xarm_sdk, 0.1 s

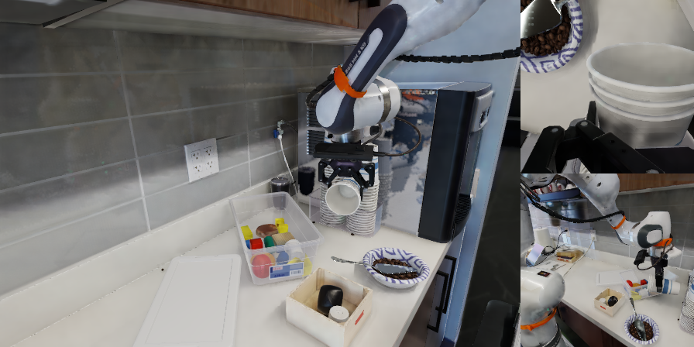R 480 -218 175, 1 -9 -100, 94 33 -2, 78. Camera 100 482 512, 67 -67 -32, -71 -70 -4
arm.set_servo_cartesian([479.9, -217.8, 175.4, -178.6, 5.3, 109.6])
arm.set_gripper_position(755)

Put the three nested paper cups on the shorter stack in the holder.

arm.set_servo_cartesian([478.4, -215.2, 231.9, -175.0, 12.3, 110.7])
arm.set_gripper_position(751)
